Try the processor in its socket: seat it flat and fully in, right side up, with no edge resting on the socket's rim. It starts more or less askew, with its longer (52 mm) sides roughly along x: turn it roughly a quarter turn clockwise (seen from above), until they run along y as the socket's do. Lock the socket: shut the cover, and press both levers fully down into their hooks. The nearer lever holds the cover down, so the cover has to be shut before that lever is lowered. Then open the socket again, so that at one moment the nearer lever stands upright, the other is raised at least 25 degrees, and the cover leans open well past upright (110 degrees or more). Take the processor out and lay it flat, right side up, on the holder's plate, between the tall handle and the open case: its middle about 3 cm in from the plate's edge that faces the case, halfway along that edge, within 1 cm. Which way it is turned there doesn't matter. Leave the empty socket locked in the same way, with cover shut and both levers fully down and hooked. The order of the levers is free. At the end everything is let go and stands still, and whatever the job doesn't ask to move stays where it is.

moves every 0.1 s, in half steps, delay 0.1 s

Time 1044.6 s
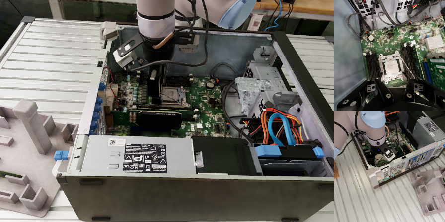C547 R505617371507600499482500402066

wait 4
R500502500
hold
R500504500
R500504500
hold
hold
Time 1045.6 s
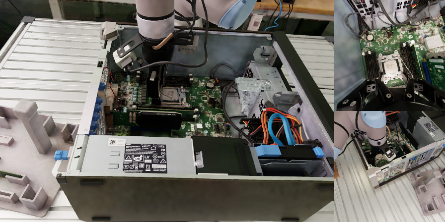C547 R505617371507600499482500402066

R500500500
R500500500
hold
hold
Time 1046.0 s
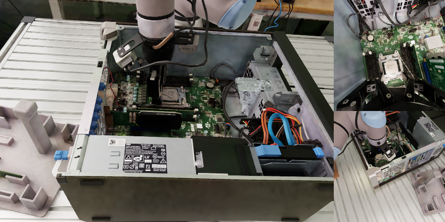C547 R505617371507600499482500402066

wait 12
R500502500
hold
hold
hold
hold
hold
hold
R500502500
hold
hold
hold
hold
hold
hold
hold
hold
hold
hold
R500502500
hold
hold
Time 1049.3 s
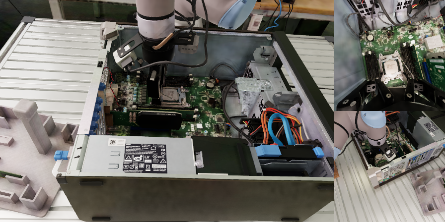C547 R505617371507600499482500402066

R500500500
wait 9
R500500500497500500500
R500500500494500500500
R500502500494500500500
hold
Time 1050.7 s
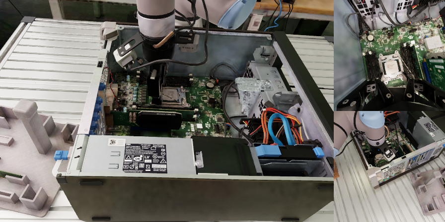C547 R505617371507600497482498402066

hold
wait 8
R500502500
hold
hold
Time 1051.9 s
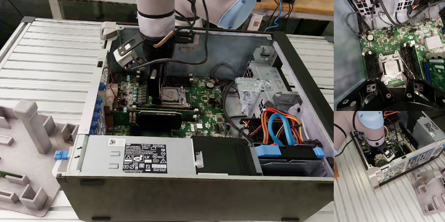C547 R505618371507600496482497402066

hold
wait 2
R502500501500500500490
R502500501500500500490
R502500501500500500490
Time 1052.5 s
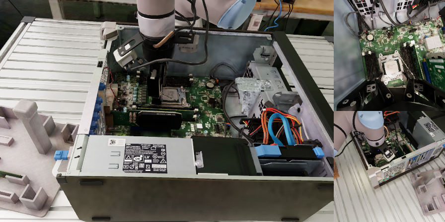C547 R505618371507600496482497402064

R502496504500500500495
hold
R500500500
R500500500
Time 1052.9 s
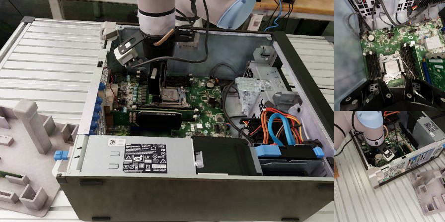C547 R505617371507600496482497402056

R500498500
R500496503
hold
hold
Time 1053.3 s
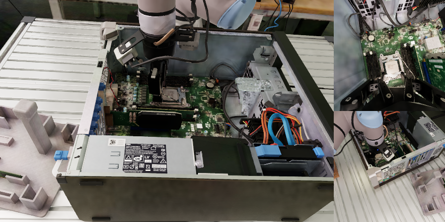C547 R505617371507600496482497402056

hold
hold
R498498499498500499508
R497498497496500499508
R498498496496500499508
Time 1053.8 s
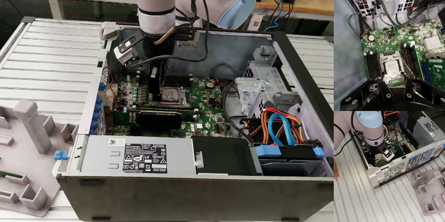C547 R505616371507600495482497402060

hold
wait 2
R498500499
R498502499
R498504499
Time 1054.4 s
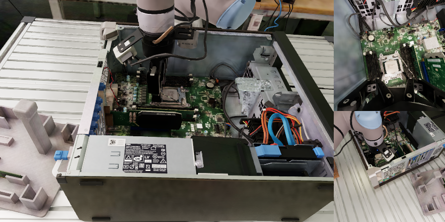C547 R505616371507600494482495402064

R501506498
R501504498
hold
hold
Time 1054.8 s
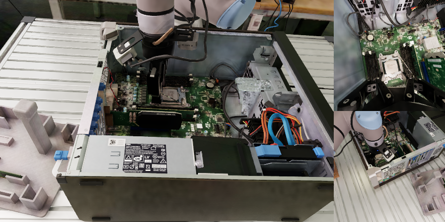C547 R505617371507600494482495402064

hold
R500500503
hold
hold
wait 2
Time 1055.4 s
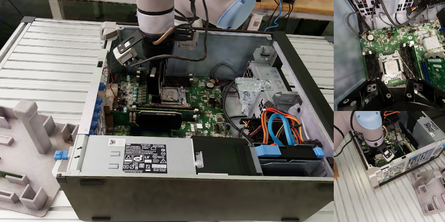C547 R505617371507600494482495402064

hold
hold
R500502500
hold
hold
hold
hold
R500502500
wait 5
R500502500
hold
hold
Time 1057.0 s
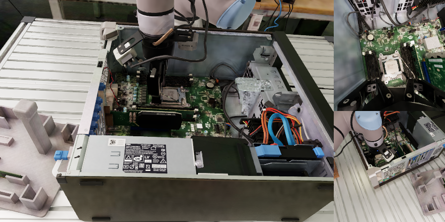C547 R505618371507600494482495402064

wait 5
R500500500
R501500498
hold
hold
hold
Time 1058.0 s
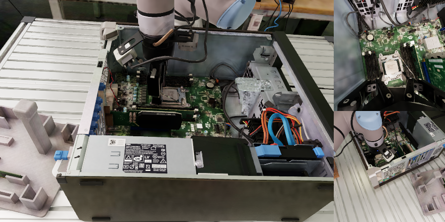C547 R505618371507600494482495402064

hold
hold
hold
hold
R500500497
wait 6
R498498499
hold
hold
hold
hold
hold
R501500498
hold
R500500497
hold
hold
hold
hold
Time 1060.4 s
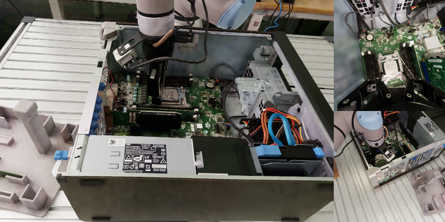C547 R505618370507600494482496402064

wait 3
R501500496
R501500496
R501500496
R501498496
R501498496
R501500496
R501500496
R501500496
R501498496
R501498496
hold
R501498496
R501498496
R501498496
R501498496
R501498496
R500498494
R500498494
R500498494
R500498494
R500498494
R500498494
R500498494
R500498494
R500498494
R500498494
R500498494
R500498494
R500498494
R500498494
R500498494
R500498494
R500498494
R500498494502500501500
R500496494503500500500
R500496494504500501500
R500500500500500500500
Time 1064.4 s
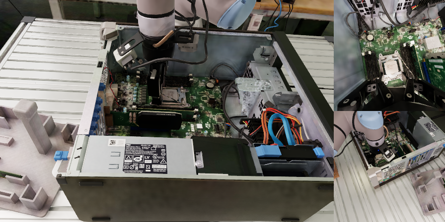C547 R505617370507600495482496402064

R500500500
R501502508
R500510503
R500510503
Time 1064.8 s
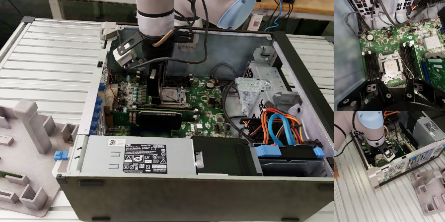C547 R504617370507600495482496402064

R500510503
R503506505
R505510507
R506514508
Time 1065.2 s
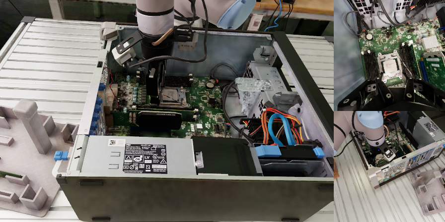C547 R504617370506600494482496402064

R503506503
R505506504
R503508503
R503504503
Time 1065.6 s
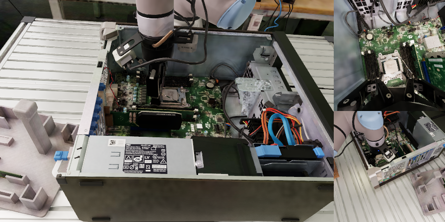C547 R504618370507600495482496402064

R505504504
R503506503
R503504505
R503510503
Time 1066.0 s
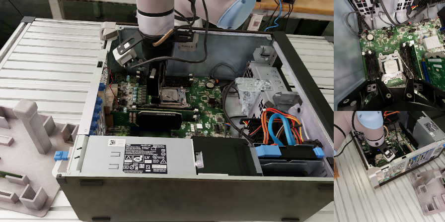C547 R504617370507600495482496402064

R503504503
R503506503
R503508503
R505504504
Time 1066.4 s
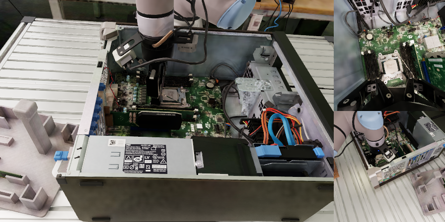C547 R504618370507600495482496402064

R505506504
R503508503
R502504504
R502506504
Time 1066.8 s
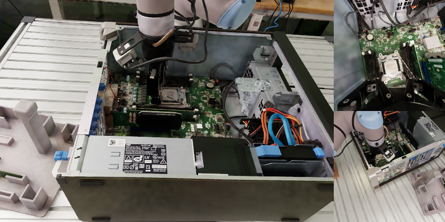C547 R504618370507600495482496402064

R502504504
R502510501
R503504503
R503506503
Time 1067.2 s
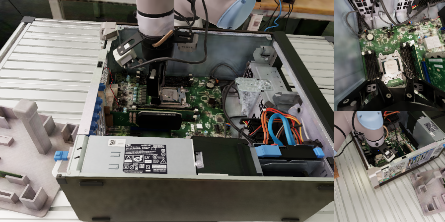C547 R504617371507600495482496402064

R502508501
R503504503
R503506503
R502508501
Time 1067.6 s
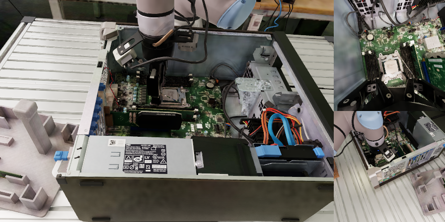C547 R504618370507600495482496402064

R503504505
R503508503
R503504505
R503508503
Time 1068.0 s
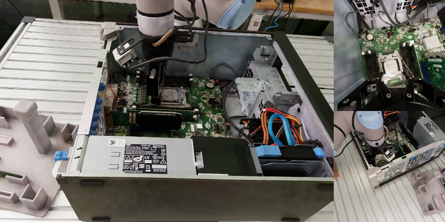C547 R504617370507600495482496402064

R502504504
R502504504
R502504504
R502508504
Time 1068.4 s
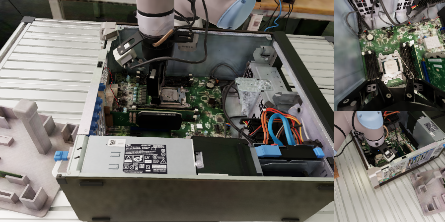C547 R504617370507600495482496402064

R503508503
R503504503
R503504503
R505504504
R505504504
R506504502
R506504502
R506504502
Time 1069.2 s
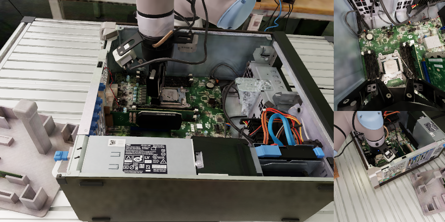C547 R504618370506600495482496402064

R505504504
R505504504
R505504504
R506504502
R506504502
R505504504
R505504504
R505504504
R505504504
R505504504
R505504504
R505504504
R506504502
R506504502504500498500
R506502502
R506502502507500498500
R506504500
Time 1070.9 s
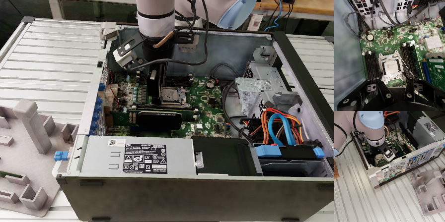C547 R505618370507600496482498402064

R500500500500500500500
R500500500
hold
hold
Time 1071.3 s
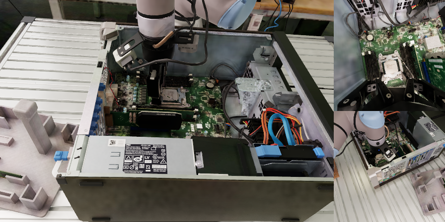C547 R505617370507600496482498402064

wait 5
R502500501497500500500
hold
R500500503494500500500
hold
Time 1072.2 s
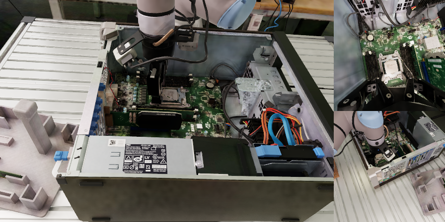C547 R505617371507600495482496402064

hold
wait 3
R503502500
hold
hold
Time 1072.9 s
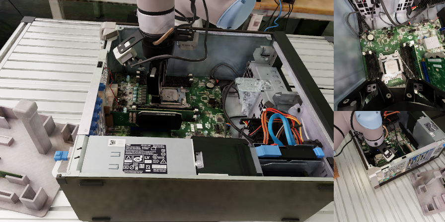C547 R504617371506600494482495402064

R502502501
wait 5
R500502500
hold
R498502499
hold
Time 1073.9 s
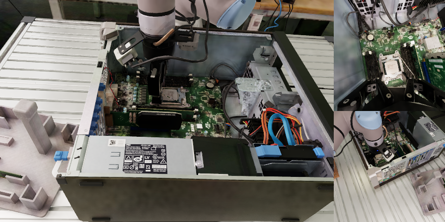C547 R505617371507600494482495402064

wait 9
R500500497
hold
hold
hold
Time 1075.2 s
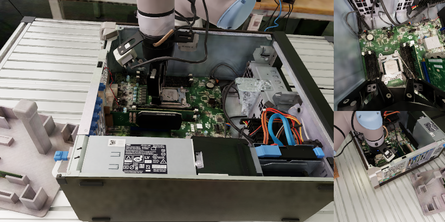C547 R505618370507600494482495402064

hold
hold
hold
R501500498
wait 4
R498500499
R500500497
hold
hold
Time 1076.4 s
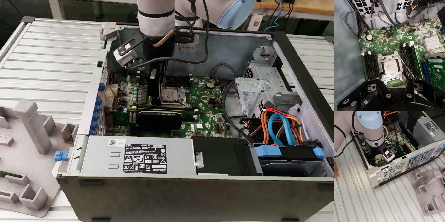C547 R505618370507600494482495402064

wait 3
R500500497
hold
hold
R500500497
R500500497
hold
hold
R500500497
R500500500
R500500500
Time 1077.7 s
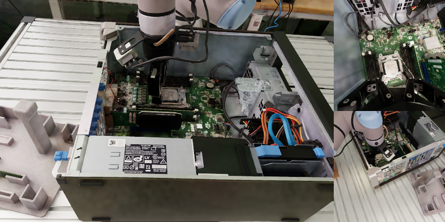C547 R505617370506600494482495402064

R502494504
R501498511
R501500511
R501502508
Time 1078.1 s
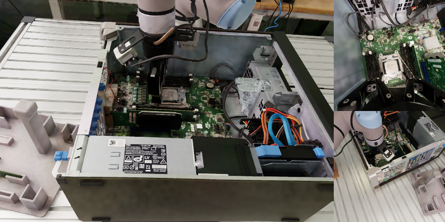C547 R505617371506600494482495402064

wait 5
R501500498502500501500
hold
R501500498
R500500497500500503500
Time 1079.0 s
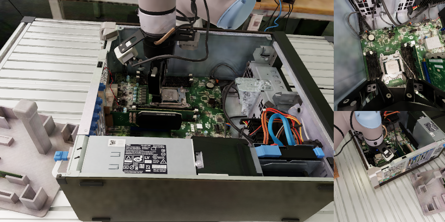C547 R505617371506600494482496402064

R498500496
hold
hold
hold
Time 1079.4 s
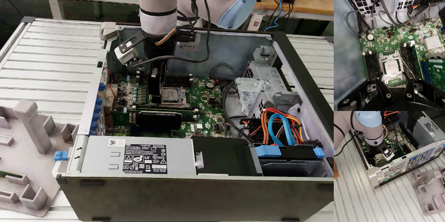C547 R505617371505600495482495402064

hold
hold
R500502500
hold
R500502500
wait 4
R500502500
hold
hold
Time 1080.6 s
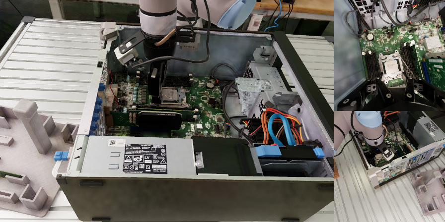C547 R504617371505600495482495402064

hold
hold
hold
R501502498
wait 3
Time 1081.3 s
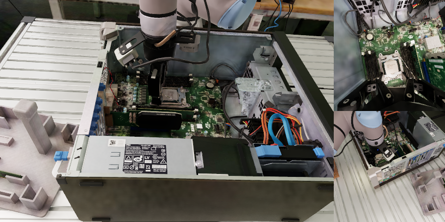C547 R505618371505600495482495402064

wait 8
R499500502
hold
hold
hold
hold
hold
R500502500
hold
hold
hold
hold
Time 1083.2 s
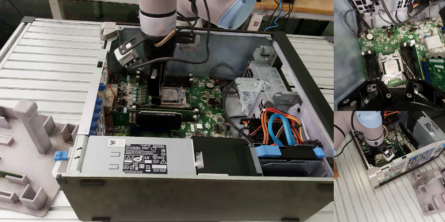C547 R504618371505600494482495402064

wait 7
R502500501500500500492
R502500501500500500493
R502500501500500500493
R503494503
hold
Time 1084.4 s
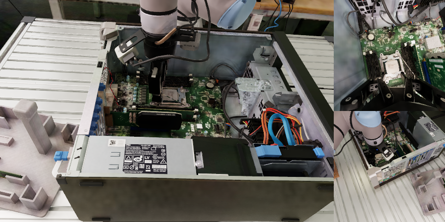C547 R504617371504600495482496402057

R500500500
R500500500
hold
hold
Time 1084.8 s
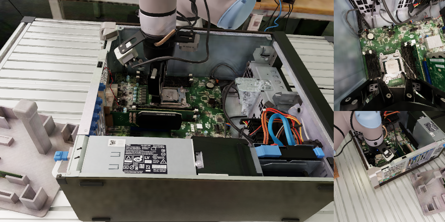C547 R504617371504600495482495402057

hold
hold
R500488500500500500510
R500476500500500500510
R498468499500500500510
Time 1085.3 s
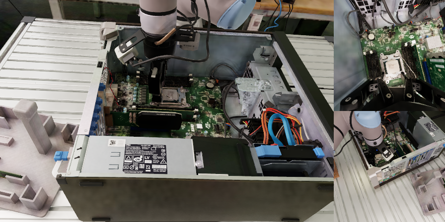C547 R505616372505600495482496402065

R497466497
R495466496
R497466497
R497468497
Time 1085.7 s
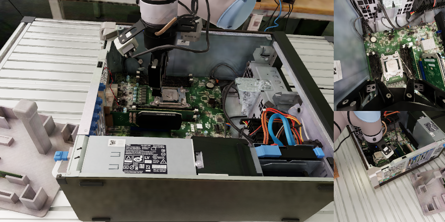C547 R505611372505600495482496402067

R500466497500498503500
R498472496
R508486494502484504500
R500500500500500500500
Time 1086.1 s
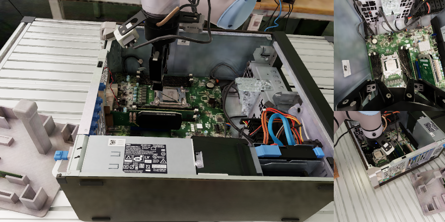C547 R505607371504600495484496401066

R500500500500500500500
R496508502500508497500
R501504498
hold
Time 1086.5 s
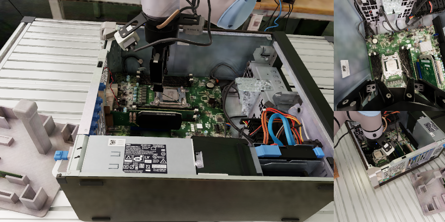C547 R505607372505600496484497401067

hold
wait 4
R507500498502488504500
R514502493503476508500
R517504493505470510500
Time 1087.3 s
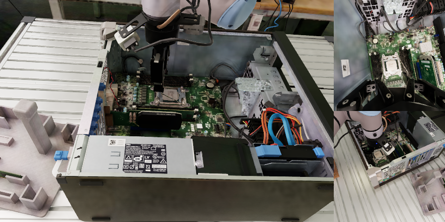C547 R506607371504600497488497401067

R512506495503474508500
R505510497502486504500
R503514497500494503500
R502516501
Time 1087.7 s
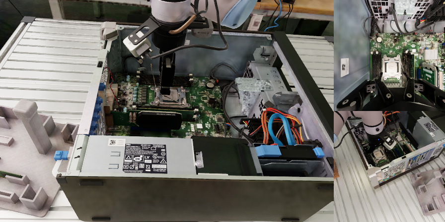C547 R507608370500600499502499400067

R502514501
R502512501
R502512501
R502510501
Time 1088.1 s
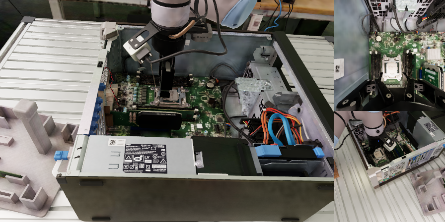C547 R507611370499600499502499400067

R502510501
R502510501
R502510501
R502508501
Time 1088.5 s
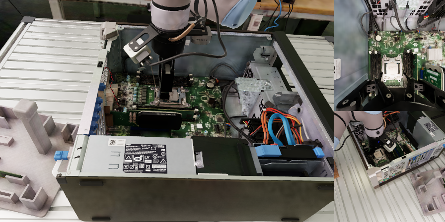C547 R507612370499600499502499400067

R502508501
R502508501
R502506501
R502506501
